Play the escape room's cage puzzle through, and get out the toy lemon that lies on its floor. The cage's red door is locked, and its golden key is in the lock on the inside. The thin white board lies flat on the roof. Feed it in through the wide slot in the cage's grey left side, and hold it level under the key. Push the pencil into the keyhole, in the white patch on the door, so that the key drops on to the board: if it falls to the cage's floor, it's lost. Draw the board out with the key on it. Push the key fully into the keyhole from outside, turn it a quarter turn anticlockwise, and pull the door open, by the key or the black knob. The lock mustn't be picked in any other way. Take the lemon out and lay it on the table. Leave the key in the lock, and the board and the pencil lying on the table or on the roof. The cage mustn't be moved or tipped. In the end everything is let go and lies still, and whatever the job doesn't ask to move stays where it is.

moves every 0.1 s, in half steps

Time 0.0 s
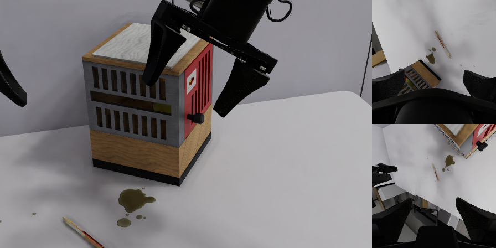C530 R499575395450584478578554531100 L444579387555579526420559491100

R494514486507498490495 L515494519496490505500
R489528474517496480495 L530488537494480511500
R484540464525496472489 L545482556494470513500
R482542465532494472491 L552476569498462512500
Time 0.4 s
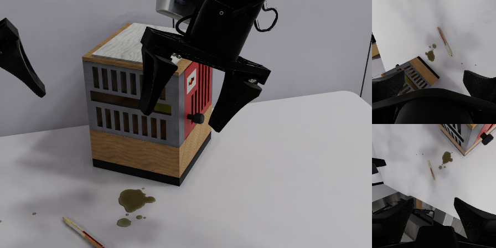C530 R497581390462591483583542538090 L449578392548583528418554481100

R486526479527498481495 L538482554499470508500
R484526484530496484492 L536480553501468504500
R479530481535494484492 L540478559503464503500
R472540481542492486488 L550474568506456500500
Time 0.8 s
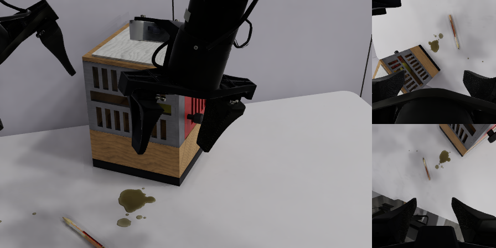C530 R494587385474596497585524547078 L456576401539585536422551465100

R466546481544490487491 L553472571507454498500
R460552487547488492486 L549472570509454492500
R456556492545486495490 L548472568511456491500
R449562501544484501484 L547472565512458487500
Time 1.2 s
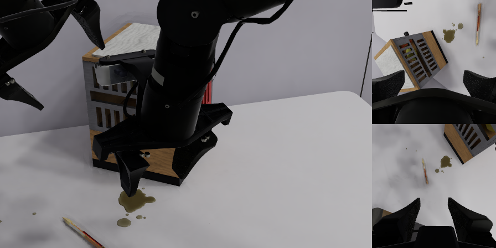C530 R489596382480596519581505558060 L464574411531583546434554448100

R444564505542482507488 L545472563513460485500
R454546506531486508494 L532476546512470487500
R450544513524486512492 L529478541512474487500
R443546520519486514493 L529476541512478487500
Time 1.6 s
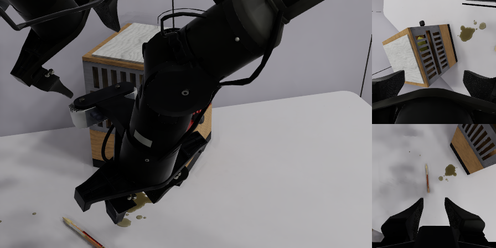C530 R482606384475591534576497565047 L469572418527579555448560439100

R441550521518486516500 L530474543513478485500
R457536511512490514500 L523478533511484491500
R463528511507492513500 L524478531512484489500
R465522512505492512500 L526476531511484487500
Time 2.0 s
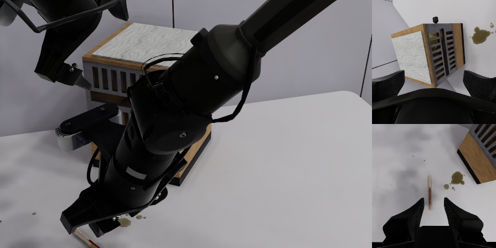C530 R476613386468587538573497568045 L473571423525576560459565436100

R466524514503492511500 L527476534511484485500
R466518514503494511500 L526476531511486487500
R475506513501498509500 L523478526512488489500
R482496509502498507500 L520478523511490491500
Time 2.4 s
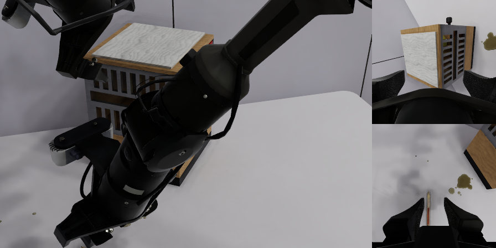C530 R472617387464586538571498571045 L476570427525572565470569434100

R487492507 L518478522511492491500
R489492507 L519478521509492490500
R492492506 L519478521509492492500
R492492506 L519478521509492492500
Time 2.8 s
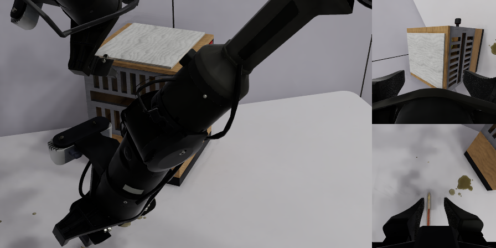C530 R472617387463585538570499571045 L478569429524570567476572434100

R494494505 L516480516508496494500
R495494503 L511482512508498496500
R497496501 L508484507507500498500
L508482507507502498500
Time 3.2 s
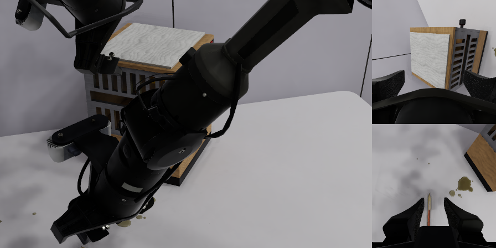C530 R471617388462585538570499571045 L478569431524569568479572434100

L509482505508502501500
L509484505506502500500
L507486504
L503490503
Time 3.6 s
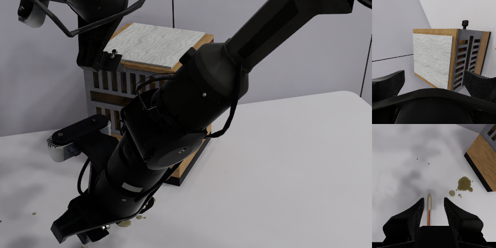C530 R471617388462585538570499571045 L479568431524567570479574436100

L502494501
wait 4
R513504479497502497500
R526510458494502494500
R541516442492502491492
